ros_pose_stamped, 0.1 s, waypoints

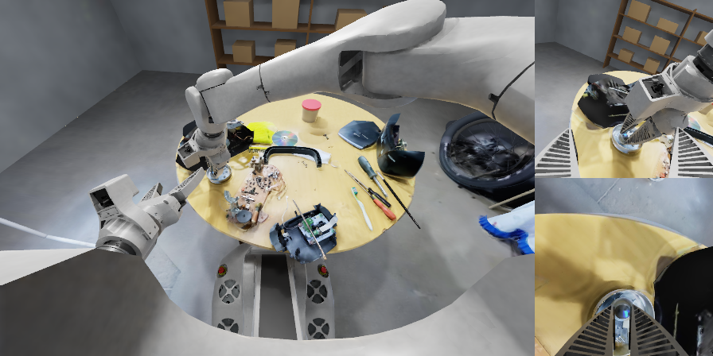R 359 213 41, 24 20 -95, 73 60 31, 18. L 214 252 175, 93 -1 -38, 12 -94 33, 119. Base. Head 0 50. Camera -115 23 572, 64 0 -77, 0 -100 0
right_pose: {position: {x: 0.3586, y: 0.2135, z: 0.0409}, orientation: {x: 0.421, y: 0.893, z: 0.145, w: 0.066}}
right_gripper: {position: 0.0184}
left_pose: {position: {x: 0.2135, y: 0.2522, z: 0.1749}, orientation: {x: 0.817, y: 0.143, z: 0.548, w: 0.104}}
left_gripper: {position: 0.1192}
base: {forward: 0.0000, left: 0.0000, turn_left: 0.000}
head: {pan: 0.000, tilt: 0.875}

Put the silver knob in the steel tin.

right_pose: {position: {x: 0.3592, y: 0.2134, z: 0.0405}, orientation: {x: 0.421, y: 0.893, z: 0.144, w: 0.066}}
right_gripper: {position: 0.0318}
left_pose: {position: {x: 0.2140, y: 0.2521, z: 0.1747}, orientation: {x: 0.817, y: 0.143, z: 0.548, w: 0.104}}
head: {pan: 0.000, tilt: 0.868}
